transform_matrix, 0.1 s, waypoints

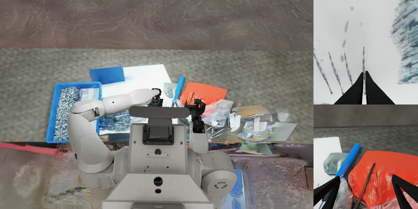R 448 -236 138, 93 2 -38, 2 -100 -1, 89. L 447 17 19, -1 1 -100, 15 99 1, 4. Camera -28 11 1285, 36 0 -93, 3 -100 1
right matrix: 0.379 0.017 0.925 0.448 -0.002 -1.000 0.019 -0.236 0.926 -0.009 -0.379 0.138; gripper: 0.089
left matrix: -0.989 0.151 -0.012 0.447 0.151 0.989 0.013 0.017 0.013 0.011 -1.000 0.019; gripper: 0.004

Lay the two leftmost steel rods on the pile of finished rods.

right matrix: 0.379 0.017 0.925 0.448 -0.002 -1.000 0.019 -0.236 0.925 -0.009 -0.379 0.136
left matrix: -0.990 0.144 0.003 0.453 0.144 0.990 0.009 0.015 -0.002 0.009 -1.000 0.033; gripper: 0.000
